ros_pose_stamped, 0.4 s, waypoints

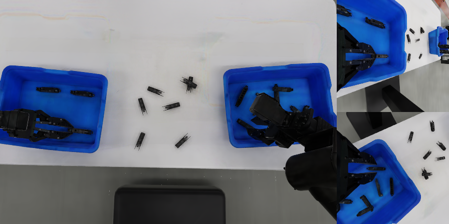R 376 -251 51, 14 24 -96, 87 -50 0, 25. L 359 321 25, -6 -66 -74, -100 9 0, 13. Camera 300 8 851, 14 0 -99, 2 -100 0
right_pose: {position: {x: 0.3764, y: -0.2507, z: 0.0513}, orientation: {x: -0.858, y: -0.495, z: -0.120, w: 0.070}}
right_gripper: {position: 0.0247}
left_pose: {position: {x: 0.3586, y: 0.3208, z: 0.0252}, orientation: {x: 0.630, y: -0.689, z: 0.240, w: 0.265}}
left_gripper: {position: 0.0133}

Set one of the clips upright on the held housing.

right_pose: {position: {x: 0.3766, y: -0.2509, z: 0.0514}, orientation: {x: -0.854, y: -0.501, z: -0.118, w: 0.073}}
right_gripper: {position: 0.0236}
left_pose: {position: {x: 0.3594, y: 0.3204, z: 0.0207}, orientation: {x: 0.632, y: -0.685, z: 0.247, w: 0.265}}
left_gripper: {position: 0.0000}
